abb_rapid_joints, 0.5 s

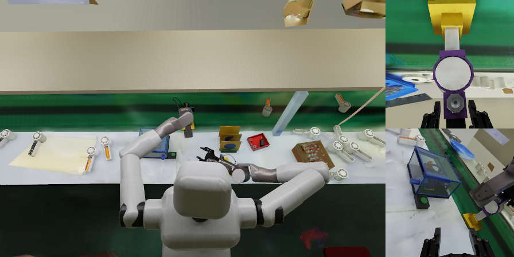R joints 79 61 -128 -126 28 0 -29, 361 -25 149, 60 74 -30, 75 -39 53, 47. L joints -70 15 73 -69 73 -27 -64, 656 52 164, 71 3 -70, -6 100 -2, 46. Camera -139 25 1234, 52 -1 -85, -1 -100 0
T_ROB_R: MoveAbsJ [79.5,60.8,-128.1,-126.4,28.4,0.4,-29.4], vmax, fine, tool0;
T_ROB_R: g_MoveTo 46.9;
T_ROB_L: MoveAbsJ [-70.1,15.0,73.1,-69.4,73.0,-26.7,-63.9], vmax, fine, tool0;
T_ROB_L: g_MoveTo 46.0;

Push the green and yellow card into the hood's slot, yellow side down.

T_ROB_R: MoveAbsJ [83.7,62.9,-129.1,-126.3,26.6,3.9,-21.9], vmax, fine, tool0;
T_ROB_R: g_MoveTo 25.9;
T_ROB_L: MoveAbsJ [-69.3,17.7,71.8,-77.4,70.4,-26.1,-69.9], vmax, fine, tool0;
T_ROB_L: g_MoveTo 46.4;
